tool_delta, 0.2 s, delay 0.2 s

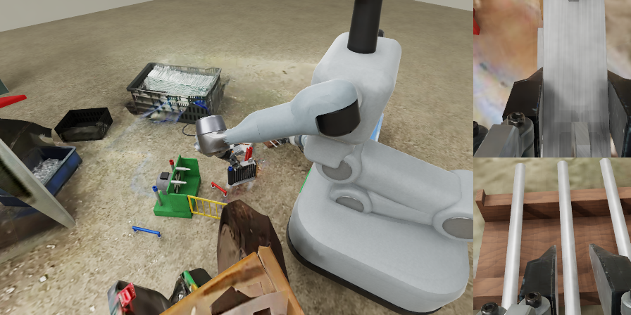R 254 1044 1199, -44 57 69, 84 -1 55, 20. L 25 982 900, 53 82 22, 37 0 -93, 29. Camera 1090, 0 71 70, 100 0 0

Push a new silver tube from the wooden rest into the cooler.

R500499512500500500499 L498500500500499500471
